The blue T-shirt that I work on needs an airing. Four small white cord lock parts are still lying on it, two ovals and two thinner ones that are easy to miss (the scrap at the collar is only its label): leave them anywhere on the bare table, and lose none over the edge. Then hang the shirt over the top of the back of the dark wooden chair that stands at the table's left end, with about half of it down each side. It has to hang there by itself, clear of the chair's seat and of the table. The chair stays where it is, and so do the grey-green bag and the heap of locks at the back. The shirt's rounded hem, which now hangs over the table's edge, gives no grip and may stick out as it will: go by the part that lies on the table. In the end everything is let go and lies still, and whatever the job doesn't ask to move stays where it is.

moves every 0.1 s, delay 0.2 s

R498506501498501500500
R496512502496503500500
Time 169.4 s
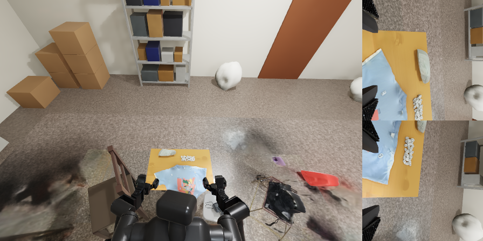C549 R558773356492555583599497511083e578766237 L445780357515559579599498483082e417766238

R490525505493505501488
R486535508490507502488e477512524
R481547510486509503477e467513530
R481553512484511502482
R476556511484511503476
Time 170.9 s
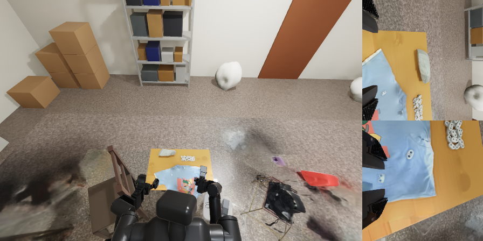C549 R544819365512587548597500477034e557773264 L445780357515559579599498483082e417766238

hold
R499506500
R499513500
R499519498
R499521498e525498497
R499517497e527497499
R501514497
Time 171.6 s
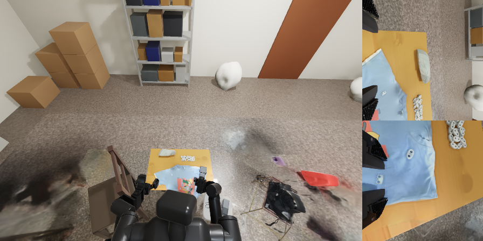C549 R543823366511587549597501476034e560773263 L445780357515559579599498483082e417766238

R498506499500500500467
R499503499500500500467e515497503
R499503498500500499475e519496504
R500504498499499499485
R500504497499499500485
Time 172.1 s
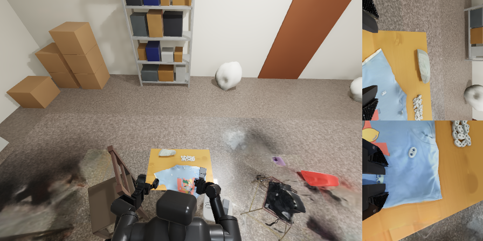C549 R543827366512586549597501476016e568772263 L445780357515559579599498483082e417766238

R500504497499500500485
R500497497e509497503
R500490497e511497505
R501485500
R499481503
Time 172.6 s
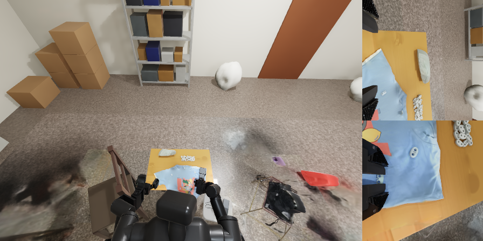C549 R543826365512587548597500476016e572771264 L445780357515559579599498483082e417766238

R500487503
R500493503
R500498502
R500498502
R500498501
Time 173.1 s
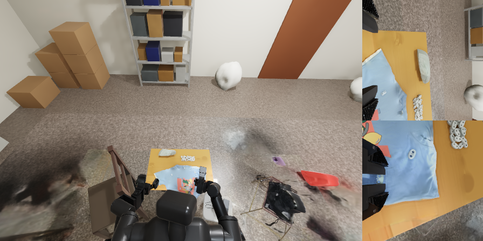C549 R543822365512587548597500476016e574770265 L445780357515559579599498483082e417766238

R500498501
R500498501
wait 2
R506499498
R512499495
R526500487
R535500480
R541501478
R539501478
R528510484
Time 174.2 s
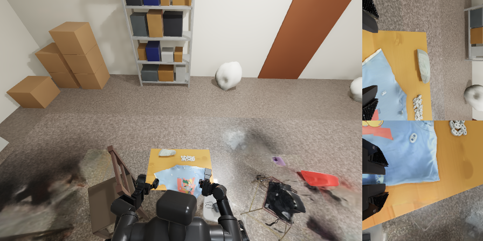C549 R554820360512586549597500476016e581768259 L445780357515559579599498483082e417766238

R518519490
R506519493
R502516494
R498509496499499500516
R499505496499499500516
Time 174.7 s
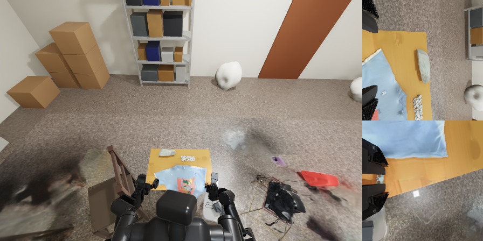C549 R564825355512586549597500476016e588764251 L445780357515559579599498483082e417766238

R500503497499500500514
R499503497499500500506
R499502498
R499502498
R499502498
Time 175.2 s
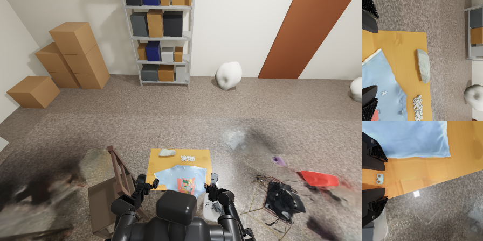C549 R564826354512586549597500476030e588764251 L445780357515559579599498483082e417766238

hold
hold
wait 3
R500493500
R499485500
R490477503
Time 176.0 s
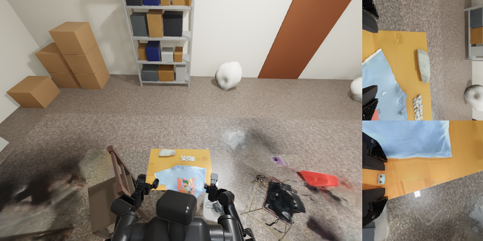C549 R564827354512587548597500476030e588764251 L445780357515559579599498483082e417766238

R481473505
R461482505502501500500
R447492504501502500500
R434498501500502502500
R435498503501502501500
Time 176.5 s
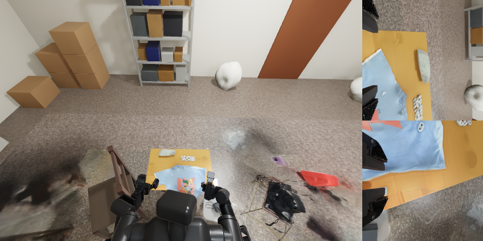C549 R554819354514587548597499474030e580768254 L445780357515559579599498483082e417766238

R439500502501502501500
R445500501
R462500501e485502513
R475499501500501500500e497500513
R491499503
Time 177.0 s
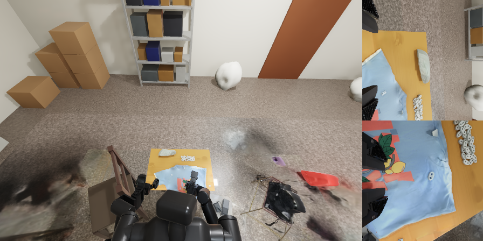C549 R527819355515586548595500470030e561773258 L445780357515559579599498483082e417766238

R495499502
R500498502
R500498502
R500498502
hold
hold
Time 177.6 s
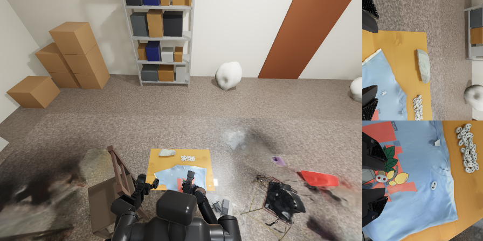C549 R521819356516587547595499469030e560773262 L445780357515559579599498483082e417766238

hold
R500506500
R499512500
R500517499
R500520497e512498503
R501517497e514498504
R500512499
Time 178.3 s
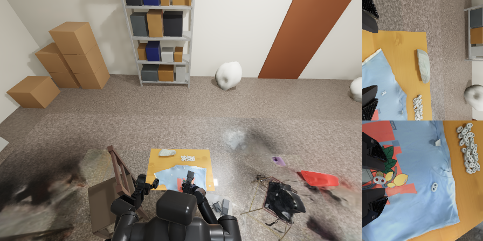C549 R520823356516586548595500469030e561773262 L445780357515559579599498483082e417766238

R499506500500499501470
R501503499500499500470
R501502499499500500479
R500503498499500500490e508498505
R500503498499500500490e509498506
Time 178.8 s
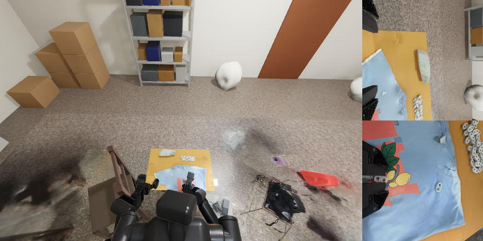C549 R520827356515586548595500469011e564772263 L445780357515559579599498483082e417766238

R501504498500499499490
R500497498
R500490497
R500484499
R500481502
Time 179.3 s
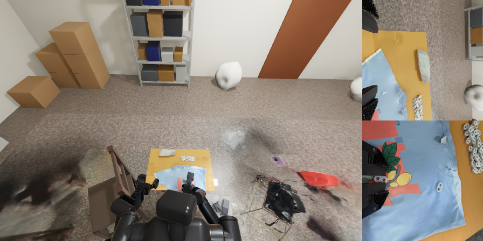C549 R520827356515586548595500470011e566772264 L445780357515559579599498483082e417766238

R500487503e506498507
R500493504e507498507
R501497503
R500498501
R500498501
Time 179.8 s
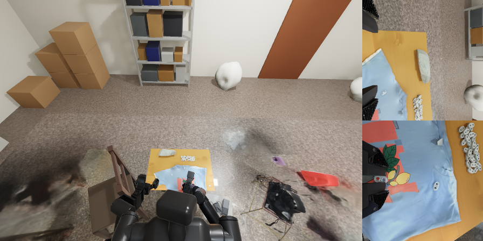C549 R520822355515587548595500470011e567772265 L445780357515559579599498483082e417766238

R499498501
R499498502
R500498501
hold
hold
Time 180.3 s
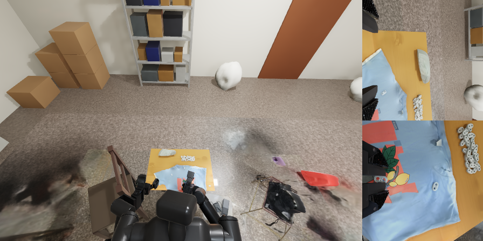C549 R520821356515586548595500470011e568771266 L445780357515559579599498483082e417766238

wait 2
R503500507
R506500514
R514499530501499500490
R519499542501498500490
R526498555502498499490
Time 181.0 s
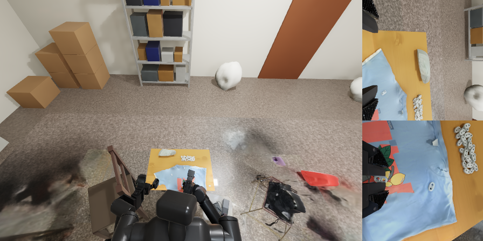C549 R521821358515586548595500470011e568771268 L445780357515559579599498483082e417766238

R527498560502497499490
R529498562502498499490
R528498562501498499490
R527499557501498498490
R526498553502498498490
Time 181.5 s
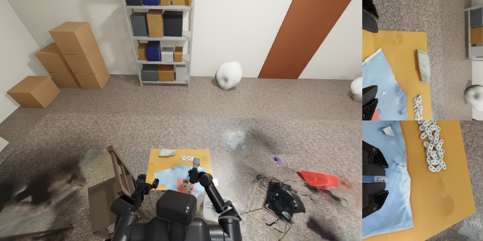C549 R533821386512585551597501476011e573765287 L445780357515559579599498483082e417766238

R518509535
R511518521
R504521507
R501516502e502496504
R500508500500499500516e505497503
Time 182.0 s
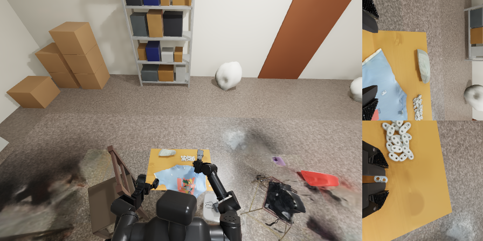C549 R542823405512584553598500478011e573757300 L445780357515559579599498483082e417766238

R501503499500499500516
R500500500500500500514
R499500500500500500506
hold
hold
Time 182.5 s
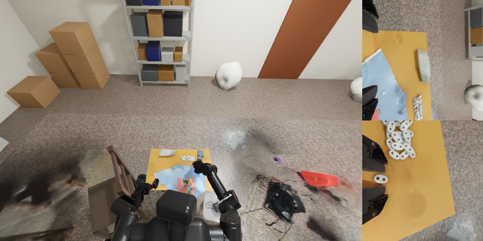C549 R543827405512584553598500479025e574756301 L445780357515559579599498483082e418766238

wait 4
R500493500 L505504501499499500500
R500486499 L509508502498498500500
R499481497 L522516504495496500490
R498480494500499501500 L530523507492494500490e529514527
R496487490499491501500 L542529512491494498481e539514534
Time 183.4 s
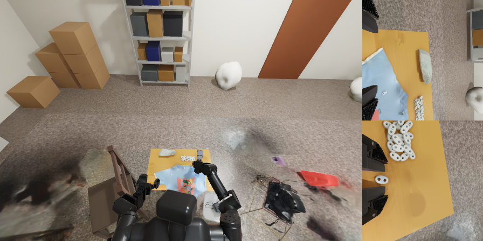C549 R542823405512584553598499479025e575756301 L447783357512562578599498486082e421767241

R497492489499485500500 L544534516489493498485
R496496482499478499500 L545536520488492499480
R491496476499472499500 L544535524489492499486e514504541
R492498471499470499506 L539538527489492499481
R490499470499469499506 L536539529489492499487
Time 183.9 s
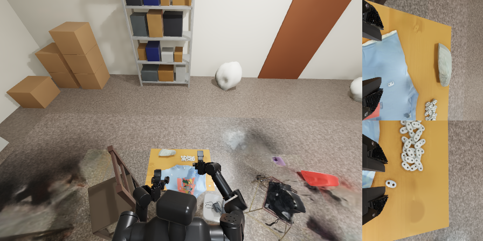C549 R540819398498585553600500504025e584753299 L464799363500575566600498502058e440773256

R491500472498472499506 L532532528491493499484
R491500474498475499500 L527527525492494500490
R494499482499482499500 L519519518494496500491e498494532
R496500487500488499500 L513511512496498500495
R498500494500494499500 L504505506
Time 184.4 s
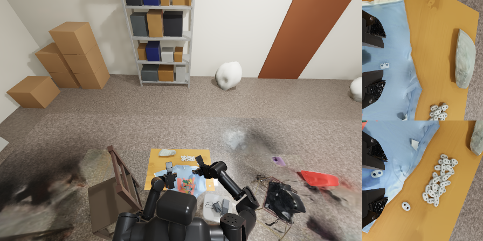C549 R535819385474586543587501550032e597745298 L479817375492585551599499516037e443772275

R500500498 L502501503
hold
hold
hold
R499506499 L501505502
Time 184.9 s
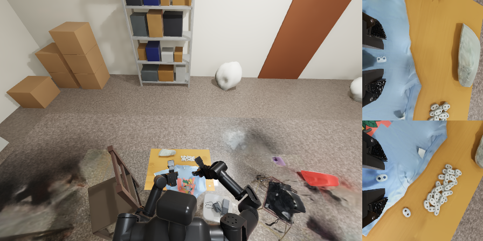C549 R534819383472587541583500557032e599742298 L481819377491587549598500518033e443771280

R498512499 L501511502
R497518498 L499516501
R498521497 L498518501e480499505
R499518497 L498515499e477498507
R500514497 L497511499
R500508498500501500469 L499505500500500501466
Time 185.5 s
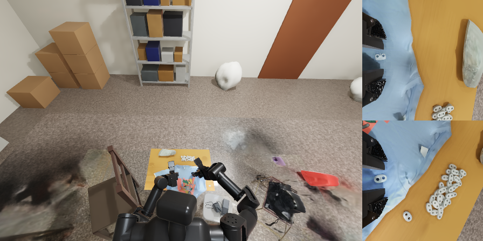C549 R533825383472587541582500557032e598744298 L482825378492587549598499518033e440771281

R500504498500501500469 L499503500500500500466
R501502498500500500477 L499502500500500500475e484497507
R502504497499500500490 L499504498499500500492e481496508
R502504497499500500490 L498504498499501501491
R501504497499500500490 L498504498500501501491
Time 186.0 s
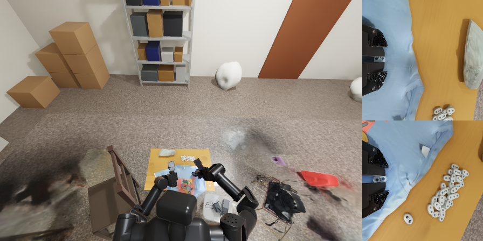C549 R533827383472586542583500556011e597745298 L482826378492586550598499519009e435770283

R501497497 L498497497
R501490497 L499490497e487496508
R501484499 L499485499e486495511
R499479504 L499481503
R498483507 L500488501
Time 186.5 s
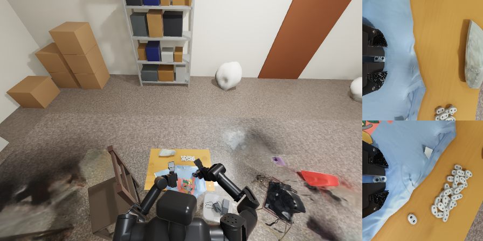C549 R534826382472587540583500556011e598745298 L482826377491587549598500518009e433769284

R498489507 L500495501
R498494504
R498494504
R498494504
R499496504
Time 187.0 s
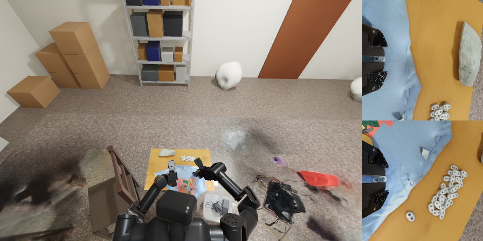C549 R534822382472587540583500557011e598744298 L481821378491586550598500517009e431769286

R499497503
R499499501
hold
hold
hold
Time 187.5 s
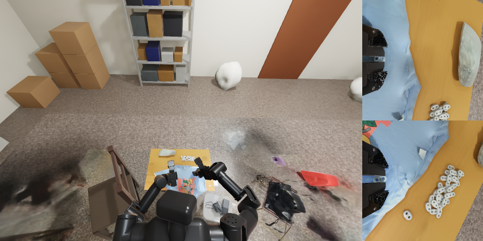C549 R533821383472587541583500556011e599743298 L481821378491586550598500518009e431768287

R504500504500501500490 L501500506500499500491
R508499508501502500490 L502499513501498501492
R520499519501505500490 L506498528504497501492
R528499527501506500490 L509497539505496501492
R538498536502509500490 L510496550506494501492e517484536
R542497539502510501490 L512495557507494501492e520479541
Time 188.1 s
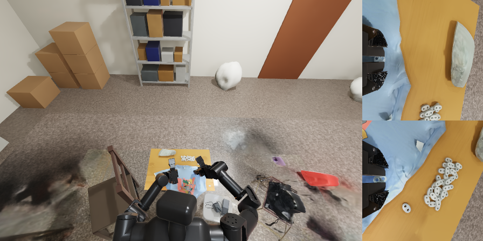C549 R538821387473586543585500553011e599742299 L482821385488585552598501521009e434767292

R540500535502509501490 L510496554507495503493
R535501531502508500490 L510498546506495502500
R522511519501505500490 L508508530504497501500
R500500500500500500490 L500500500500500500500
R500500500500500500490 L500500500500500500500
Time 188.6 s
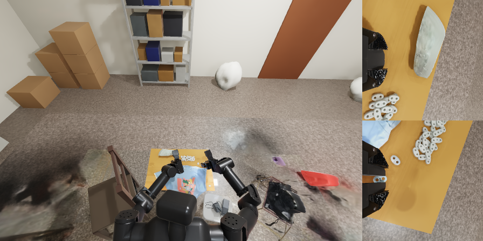C549 R555821403478584550591500541011e599740302 L487821410481578559595500531000e444759306

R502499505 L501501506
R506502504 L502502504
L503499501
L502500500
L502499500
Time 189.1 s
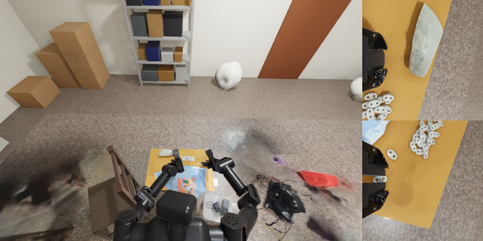C549 R556821404478584550591500540011e598740302 L487821411481578559595500532000e446757308

R501504500 L503498493499500499514
R502508500 L503497485498499499507
R503512500 L501498468496499499515
R503515499499501500491 L499497455495498498510e479514480
R503515497 L501497449494498498520e478514478
R503512497 L502496450494498498516
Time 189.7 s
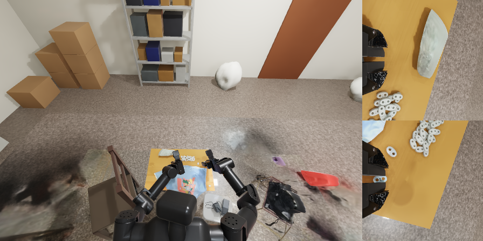C549 R557823405478583551592500540011e598740302 L488819403481580557594499533010e444760304

R502507498499500499516 L504497462495499498515
R501503498499500500516 L501499475497499499509
R500501499499500500514 L498500488499499500505
R501500500500501500506 L498502495e493499501
L497502499e493498503
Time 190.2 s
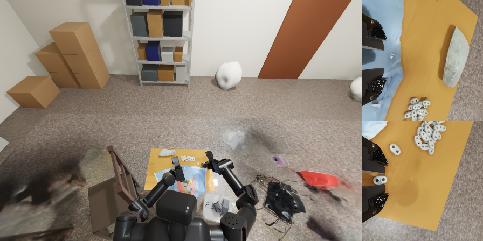C549 R558827405478584550592500540022e597741303 L488817385481584550593500536031e438765296

L498500500
hold
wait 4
R500492500 L497500498
R499484499 L495500496
R488477499 L489500491499499499500
